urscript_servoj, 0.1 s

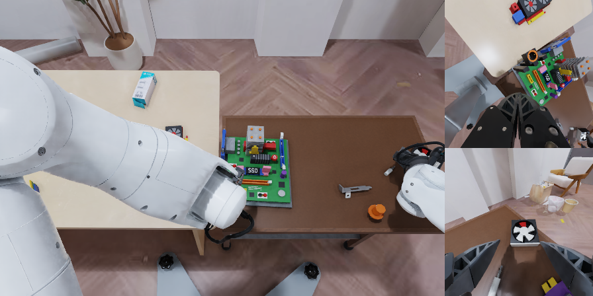R joints -39 -24 7 -86 108 -9 -48, 519 -482 55, 66 -46 -60, -60 -80 -4, 79. L joints -42 -73 58 -128 120 -30 5, 345 61 137, 33 -12 -94, 80 -48 35, 0. Camera 85 64 814, 51 3 -86, 5 -100 0
servoj([-0.6782, -0.4148, 0.1150, -1.5007, 1.8778, -0.1503, -0.8324]) # right
rq_move(18) # right
servoj([-0.7325, -1.2699, 1.0189, -2.2370, 2.0943, -0.5238, 0.0928]) # left
rq_move(255) # left

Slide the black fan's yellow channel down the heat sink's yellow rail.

servoj([-0.6870, -0.4295, 0.1020, -1.4622, 1.8514, -0.1575, -0.8121]) # right
rq_move(14) # right
